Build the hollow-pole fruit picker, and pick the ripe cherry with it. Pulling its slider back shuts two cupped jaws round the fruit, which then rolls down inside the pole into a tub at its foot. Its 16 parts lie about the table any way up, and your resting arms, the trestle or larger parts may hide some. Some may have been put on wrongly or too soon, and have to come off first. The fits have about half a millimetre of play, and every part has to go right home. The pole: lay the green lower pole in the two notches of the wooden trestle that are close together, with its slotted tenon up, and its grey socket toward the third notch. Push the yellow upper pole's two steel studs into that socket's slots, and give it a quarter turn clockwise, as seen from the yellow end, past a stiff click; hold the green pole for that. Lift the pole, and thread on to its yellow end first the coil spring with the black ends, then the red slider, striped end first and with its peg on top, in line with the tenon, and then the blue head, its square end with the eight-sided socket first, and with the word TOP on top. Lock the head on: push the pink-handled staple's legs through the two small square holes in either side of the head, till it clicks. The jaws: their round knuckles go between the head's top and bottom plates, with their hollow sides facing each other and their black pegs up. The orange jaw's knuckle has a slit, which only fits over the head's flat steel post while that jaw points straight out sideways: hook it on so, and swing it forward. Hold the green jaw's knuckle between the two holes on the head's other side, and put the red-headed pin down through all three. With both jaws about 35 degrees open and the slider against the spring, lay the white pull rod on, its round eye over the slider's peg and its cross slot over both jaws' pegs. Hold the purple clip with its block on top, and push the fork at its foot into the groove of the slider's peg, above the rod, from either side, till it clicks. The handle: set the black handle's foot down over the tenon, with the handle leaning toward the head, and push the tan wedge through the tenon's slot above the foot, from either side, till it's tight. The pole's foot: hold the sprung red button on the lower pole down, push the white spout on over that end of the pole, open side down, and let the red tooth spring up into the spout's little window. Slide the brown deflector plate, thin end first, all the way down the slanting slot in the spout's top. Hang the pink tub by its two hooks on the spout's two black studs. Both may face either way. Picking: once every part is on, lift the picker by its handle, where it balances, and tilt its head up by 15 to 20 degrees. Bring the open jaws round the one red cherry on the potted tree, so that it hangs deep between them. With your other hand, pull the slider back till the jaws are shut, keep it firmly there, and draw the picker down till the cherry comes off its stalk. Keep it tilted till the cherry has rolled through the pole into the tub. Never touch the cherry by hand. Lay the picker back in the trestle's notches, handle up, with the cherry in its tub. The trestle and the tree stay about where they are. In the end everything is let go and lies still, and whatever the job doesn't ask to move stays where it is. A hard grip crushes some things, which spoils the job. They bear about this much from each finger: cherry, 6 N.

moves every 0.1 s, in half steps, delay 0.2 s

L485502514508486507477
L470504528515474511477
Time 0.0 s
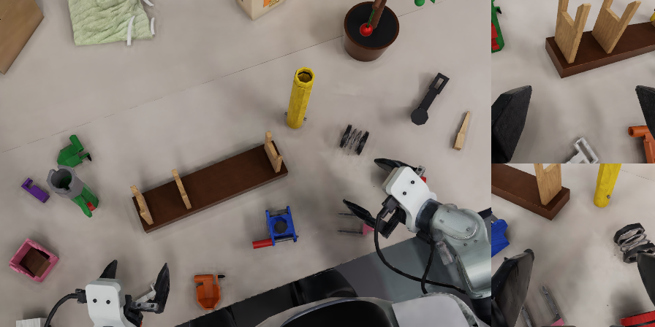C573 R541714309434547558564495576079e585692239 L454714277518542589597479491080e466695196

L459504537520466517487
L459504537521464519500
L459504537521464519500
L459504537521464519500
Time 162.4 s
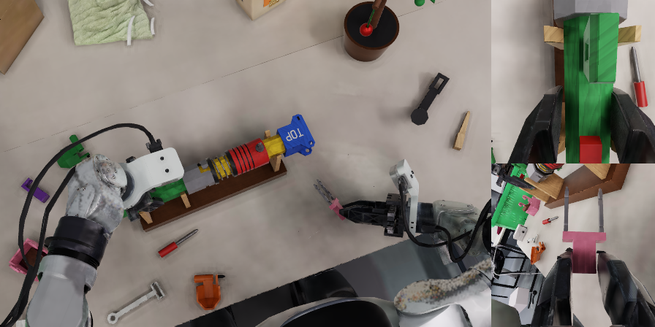C573 R533720298406526522534582545018e590667273 L462715305532594513538500407030e443660255

R467466531477522531490
R471464532480520529490
R472468529478520529490
R482474522488514519490
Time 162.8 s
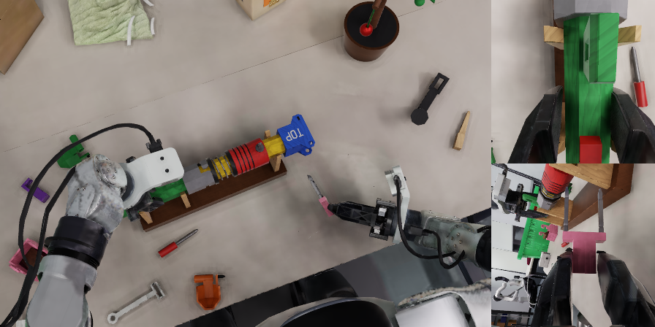C573 R528718300406515531523594524018e592676264 L462715305532594513538500407030e443660255

R486476518488512517490
R487480515486512517490e486542464
R484480512483512520490
R486482510484512518490
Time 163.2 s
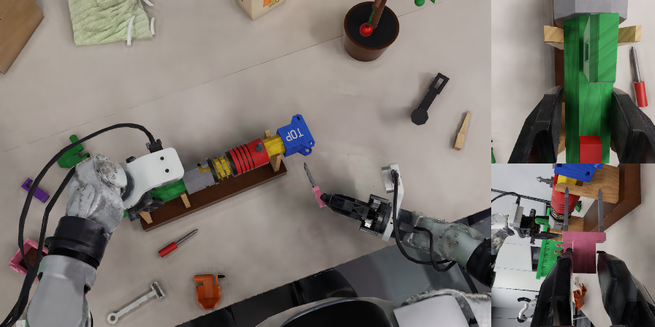C573 R525716303408508539513598512018e590685257 L462715305532594513538500407030e443660255

R486482510484512518490
R485482508481512519490
R491482508489508513490
R497486503496502507490
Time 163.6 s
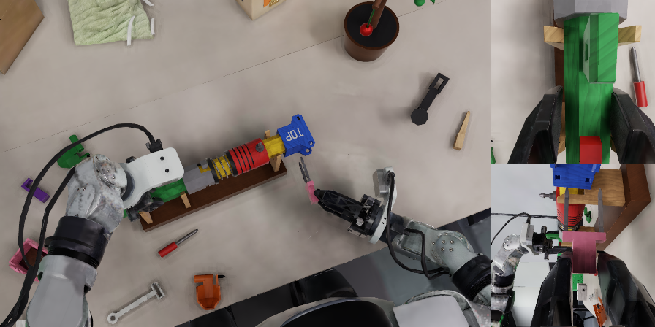C573 R522714304412503547504600499018e586692250 L462715305532594513538500407030e443660255

R500490500
R496490499
R496490499
R496490499
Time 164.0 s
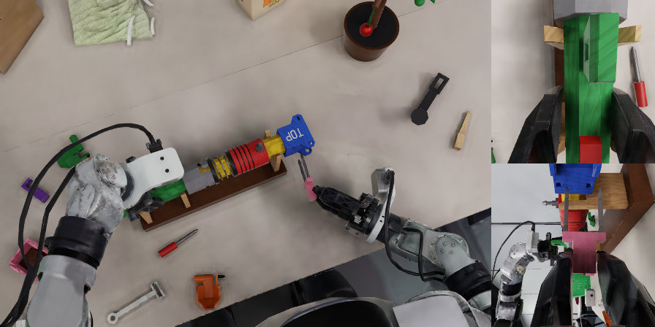C573 R522714305412503548502600497018e583695248 L462715305532594513538500407030e443660255

R496490499
R498492499
R498494499
R500496500
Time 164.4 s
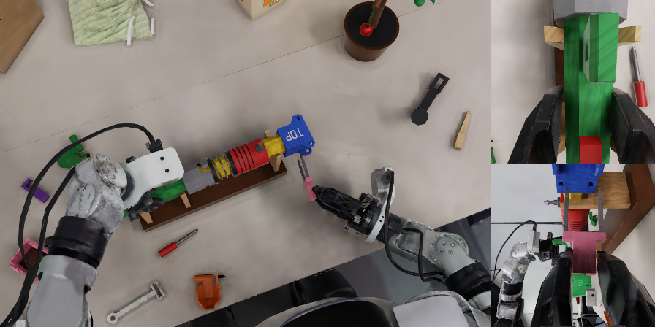C573 R522713305412502547501600498018e583696248 L462715305532594513538500407030e443660255

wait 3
R498496506499492502490
R497494510499482504490
R498494512498478506490
R502498507497486503490
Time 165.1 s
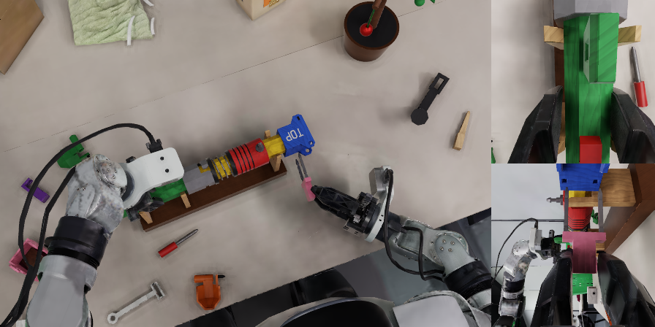C573 R521712305410501543500600499018e583696250 L462715305532594513538500407030e443660255

R503502503497494501490e494506506
Re492508498
R503502503
R502508501502500494490
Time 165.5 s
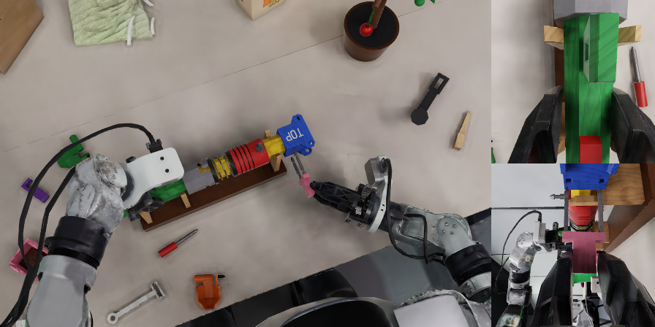C573 R521711306407498537496600497018e582696254 L462715305532594513538500407030e443660255

R500510500
R500508500
R500506500
hold
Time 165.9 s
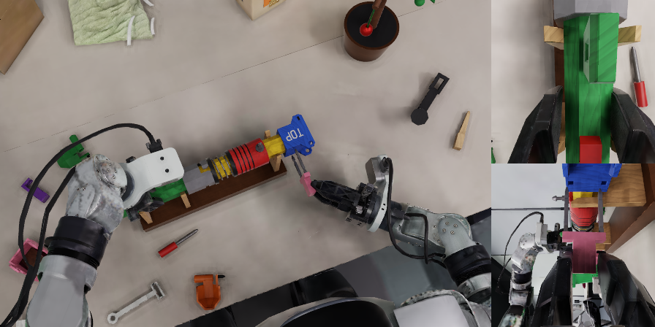C573 R521712306407499537498600497018e582697254 L462715305532594513538500407030e443660255

hold
hold
hold
hold
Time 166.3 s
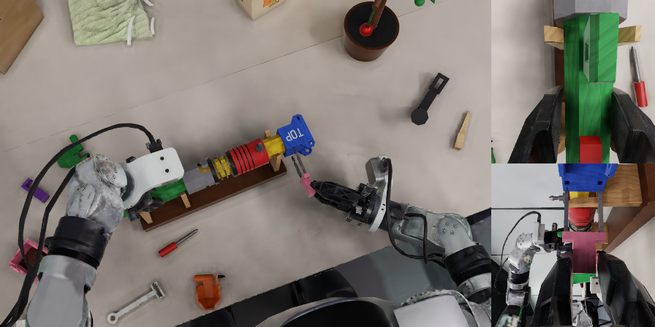C573 R521712306407500537499600498018e582697254 L462715305532594513538500407030e443660255

R499502502498500499490
hold
Re493508496
Re494508494
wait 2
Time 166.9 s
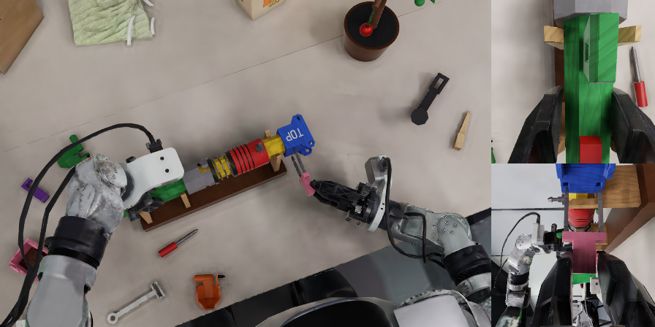C573 R521712306407499538498600497018e581697254 L462715305532594513538500407030e443660255

hold
hold
hold
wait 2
R499498502500500500505
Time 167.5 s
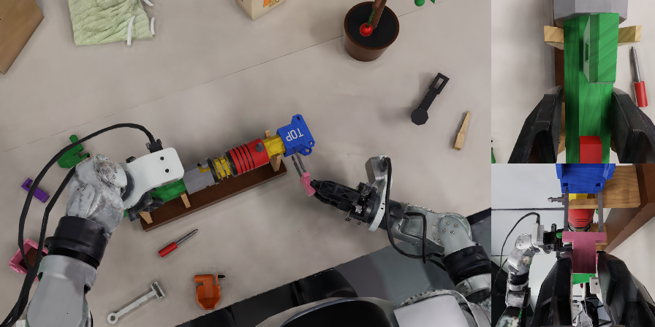C573 R521712307407501538499600497018e581698253 L462715305532594513538500407030e443660255

R499498504
R496498505
R498498506e480518496
R498498506e477520494
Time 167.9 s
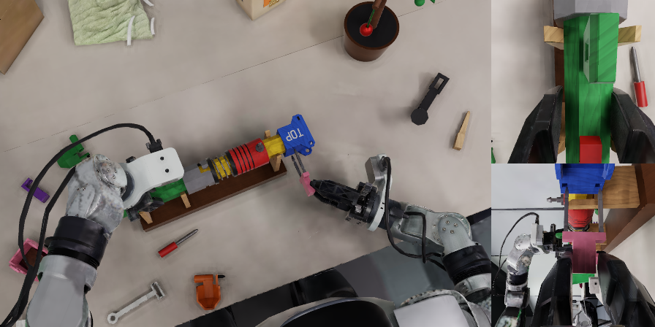C573 R521712307407501537500600497018e580698253 L462715305532594513538500407030e443660255

R500500506
R501500504
R499500504
R496500505e481514500
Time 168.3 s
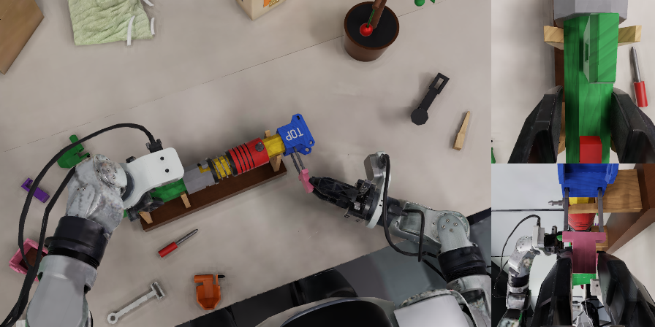C573 R520712308407501538499600497018e577701253 L462715305532594513538500407030e443660255

R496500505e477516501
R497500510
R496500513
R496500513
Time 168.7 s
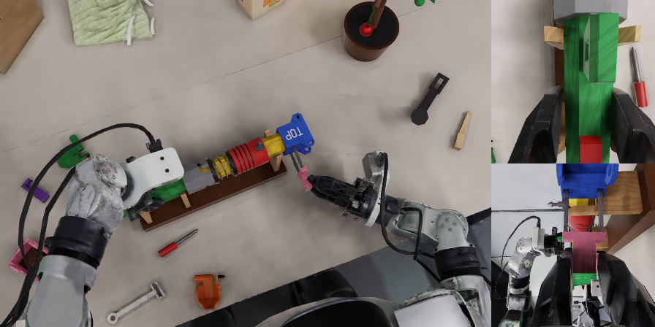C573 R520712309407500537499600496018e575702254 L462715305531594513538500407030e443660255

R495498515e480512510
R493498517e475514511 L505500497
R496500518 L505500497
R497500516 L505500497
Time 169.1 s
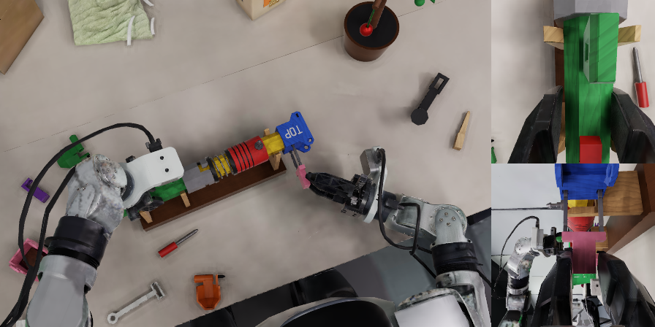C573 R519712311407500537499600496018e573703256 L462715305531594514538501408030e443660255

R495500515 L503500497
R495500515
R500500500500500500500
R500500500
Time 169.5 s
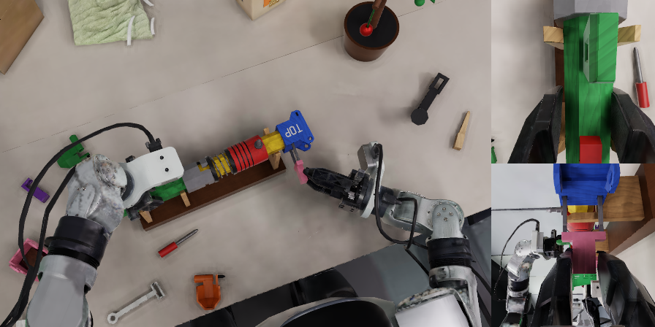C573 R518712312407500536499600496018e571704257 L462715305531594514539501408030e443660255

hold
hold
hold
R503500503500490500500
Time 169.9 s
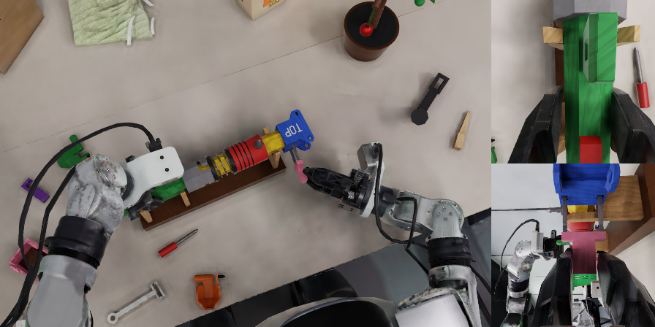C573 R518712312407500536499600496018e572704259 L462715305531594514538501408030e443660255

R507500504501482503500
R505502504499484502500
R501502503499494504500
R498500506
R498500508
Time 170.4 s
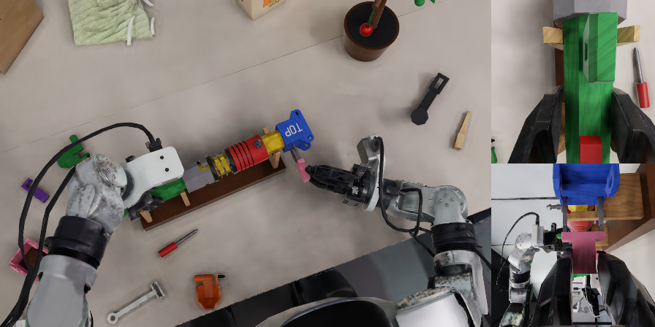C573 R519712312404500528498600496018e573702263 L462715305531594514538501408030e443660255

R497500510
R496500511
R500500500500500500500
hold
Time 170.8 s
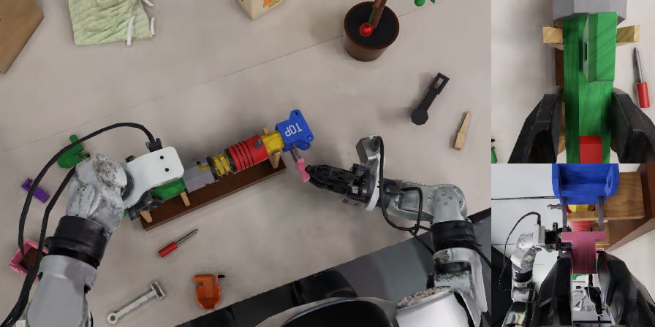C573 R519712312404499528497600495018e573702263 L462715305531594514538501408030e443660255

hold
hold
hold
R504500501500490500490
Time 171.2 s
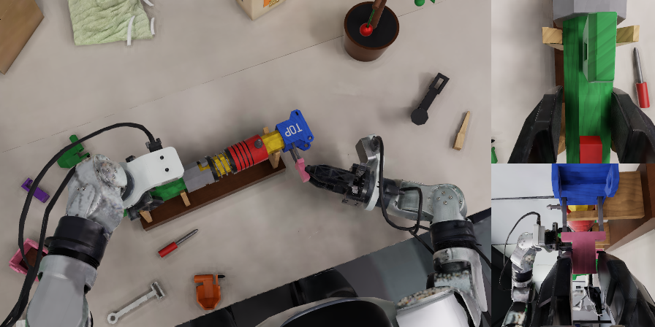C573 R519713312404499528497600495018e573701265 L462715305531594514538501408030e443660255

R511500499501480498490
R505502497500484500490
R499502496497492501490
R493500496
R492500493
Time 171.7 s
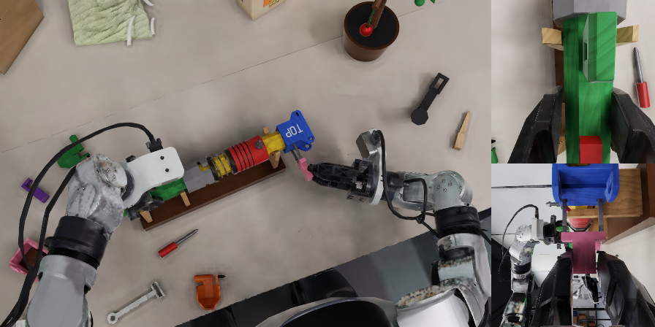C573 R520713313402499521499600496018e574699268 L462715305531594514538501407030e443660255

R493498496e506496500
R495498496e506494500
R496498494
R497498495
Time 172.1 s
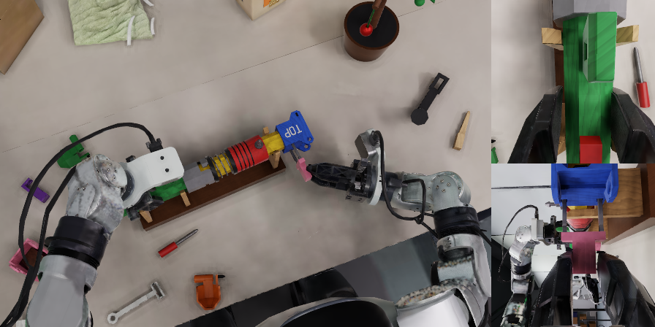C573 R520713313402500521499600496018e574699268 L462715305531594514538501407030e443660255

R497498495
R497498495
R497498495
R497498495
R497500497
R499500497
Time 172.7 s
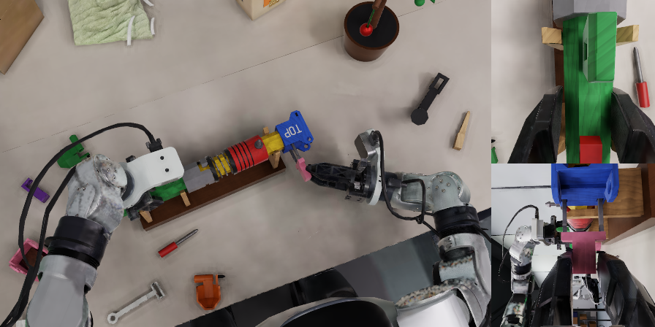C573 R519713313402499521499600496018e575699268 L462715305531594514538501407030e443660255

hold
hold
hold
hold
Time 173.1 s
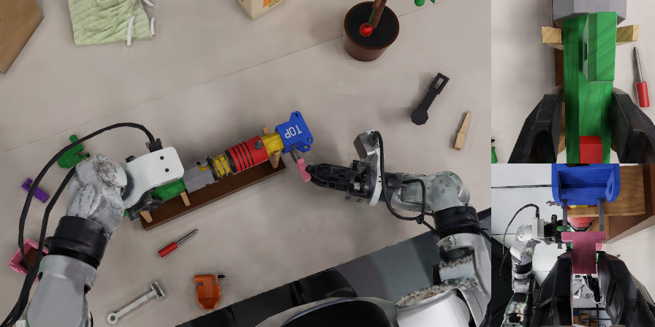C573 R519712312402499520498600495018e575699268 L462715305531594514538501408030e443660255

R496500501501502498505
R491500501503506499500
R492498504
R499500510
R501500515
R501500517
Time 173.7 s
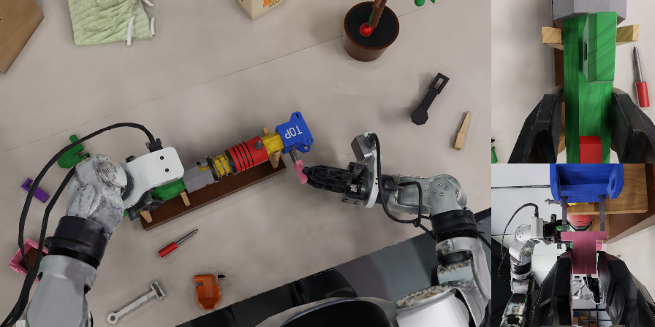C573 R518712312402499521498600496018e574700267 L462715305531594514538501408030e443660255

R498500520
R497500522
R496500524
R500500500500500500500
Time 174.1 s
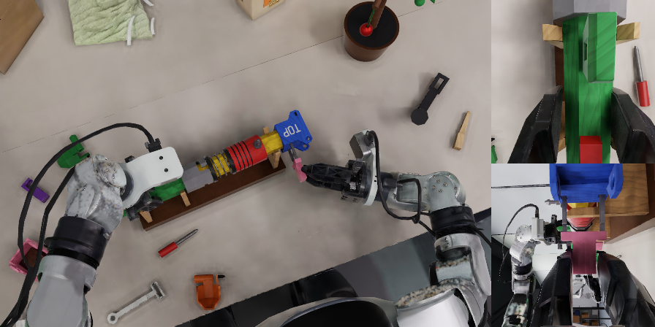C573 R517712312402499520498600494018e574699268 L461715305531594514539501408030e443660255

R500500500
L504500501
hold
hold
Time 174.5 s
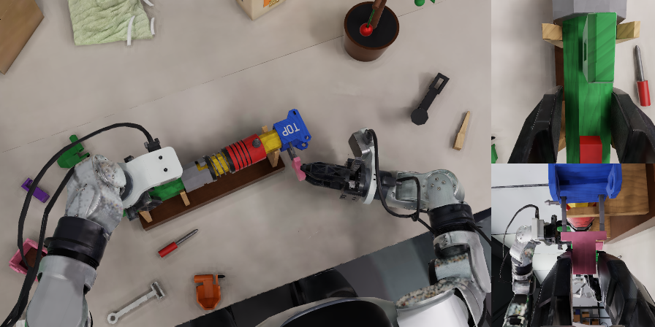C573 R517712313402499519498600494018e573699269 L461715305530594514539501408030e443660255

R501500504500502500514
R501500504500502500505
R503498505
R503498505
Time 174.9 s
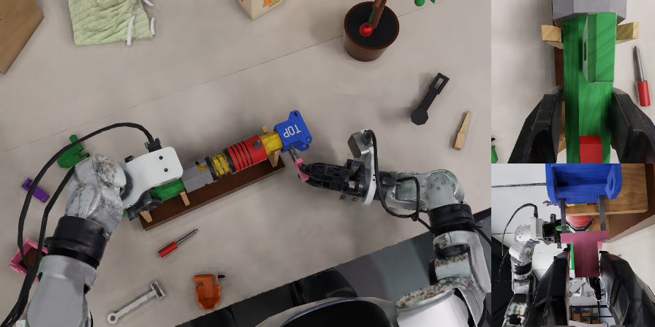C573 R517713312402500519498600494026e573699269 L461715305531594514538501408030e443660255

R503498505
R503498505
hold
R501500503503516499500
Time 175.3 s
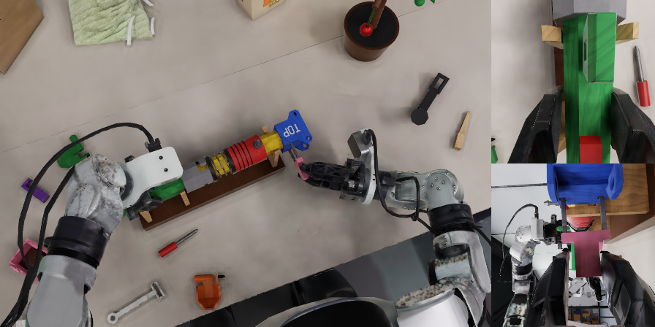C573 R517712313402499520498600494023e573700267 L461715305531594514538501408030e443660255

R502500501503530497500
R502494501505540497500
R504486506509544497500
R504488508509544497500e454530420
R502490507508544496500e442526425
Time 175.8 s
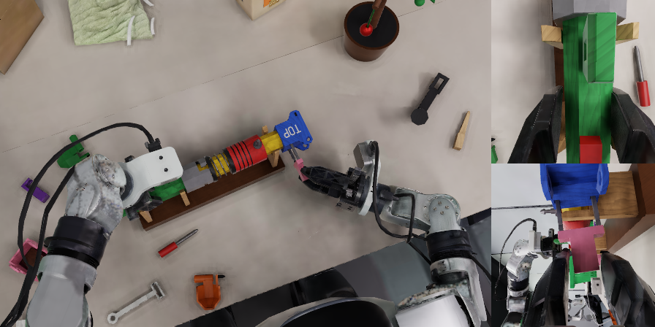C573 R518714312408501540498600494023e570704256 L461715305531594514538501408030e443660255

R502496507504542493500
R503502503503542490500
R499500502502542494500
R496500499502526494500e462498460 Le500498500
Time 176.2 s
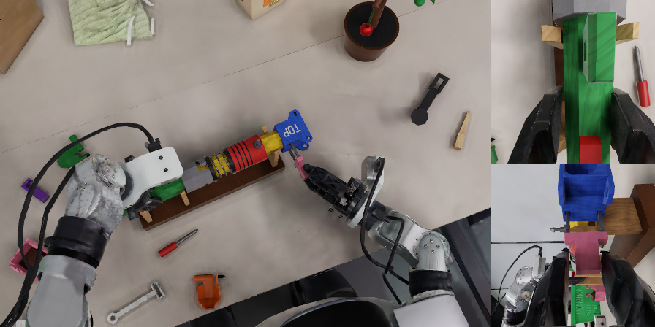C573 R518712314423500564497600497023e562708244 L461715305531594514538501408030e443660255

R492500498502510494500e490498484 Le500498500
R489502494e511498497 Le500500500
R489504494501512498500
R490500492500512500500
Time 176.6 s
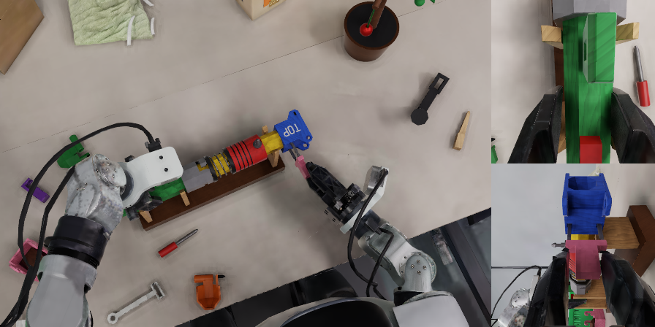C573 R520712315432501573499600498023e556708238 L461715305531594514538501408030e443660255

R490500492501506498500
R490500492
R490502492
R488502492
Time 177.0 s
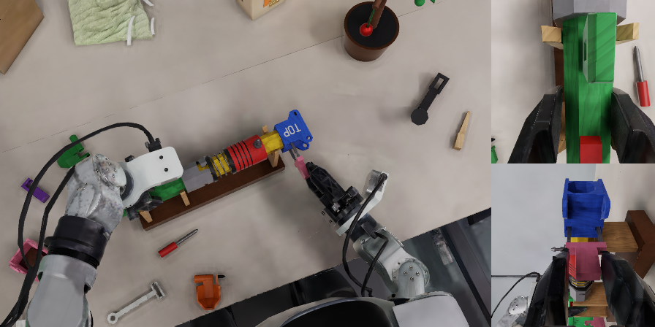C573 R520712315437500578498600498023e555707236 L461715305531594514538501408030e443660255

R488502492
R490502492
R493500496
hold
hold
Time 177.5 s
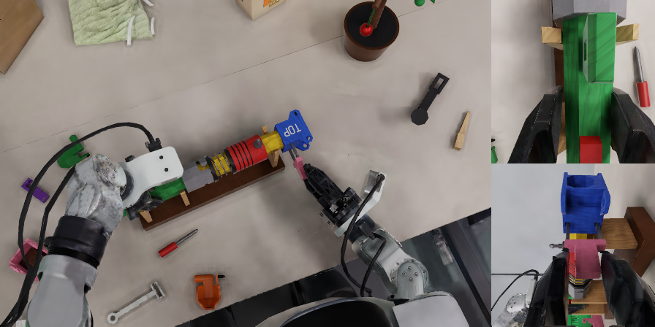C573 R519712314436501577499600498023e555707235 L461715305531594514538501408030e443660255

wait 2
Re506498500 Le500498500
R497500503
R492500506
R494498506
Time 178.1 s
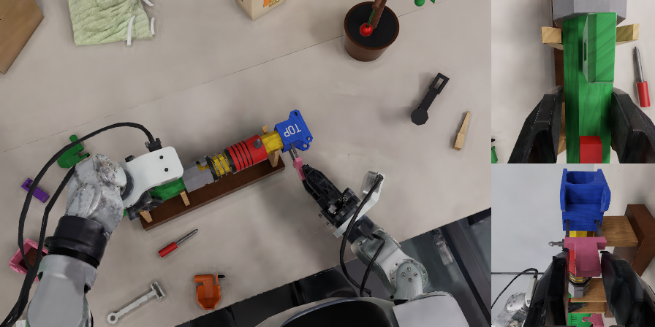C573 R518713314435502576500600498023e555707235 L461715305531594514538501408030e443660255

R497500503
hold
hold
R499502502500500500495
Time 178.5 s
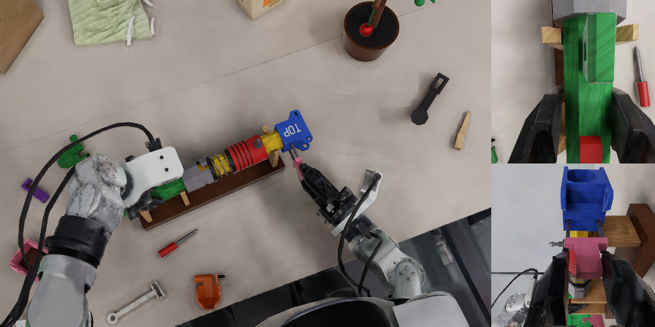C573 R517712314436501576499600498023e555707236 L461715305531594514538501408030e443660255

R499502502500500500495
R499502502500500500490
R500500500502502501491
R500500500500500500492
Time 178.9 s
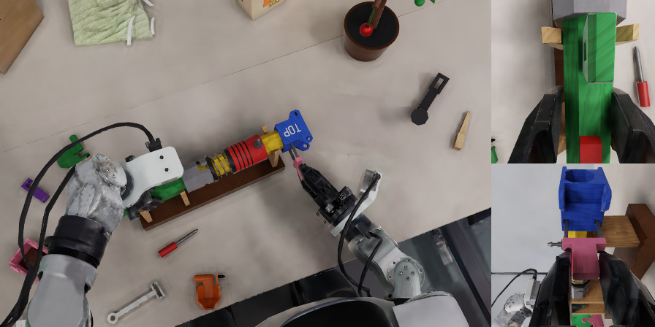C573 R517713314436501576499600498018e555707236 L461715305531594514538501408030e443660255

R502500501500500500495
R500498500500500500495
R502498501499500502505
hold
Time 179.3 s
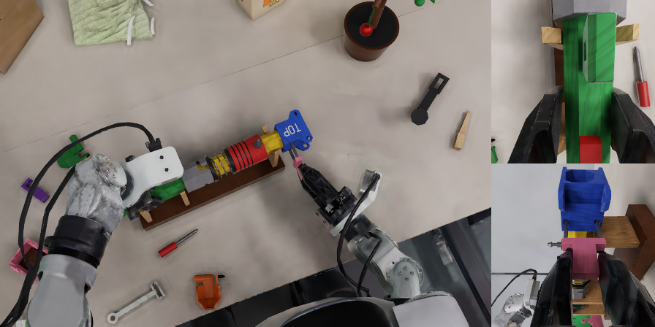C573 R517713315436501577500600498018e555707236 L461715305531594514538501408030e443660255

hold
hold
R499500504
R498500506
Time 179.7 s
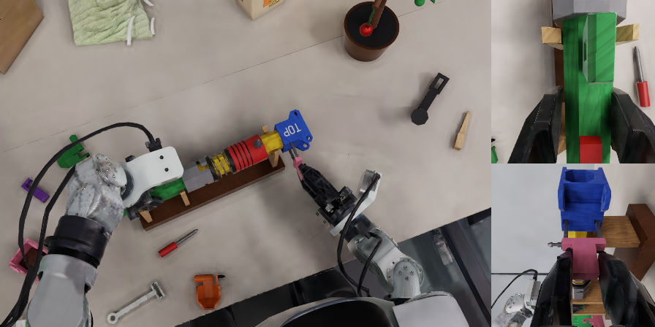C573 R517713315436501577499600498018e555708236 L461715305531594514538501408030e443660255

R495500509
R494500511
R496500513
R500500500
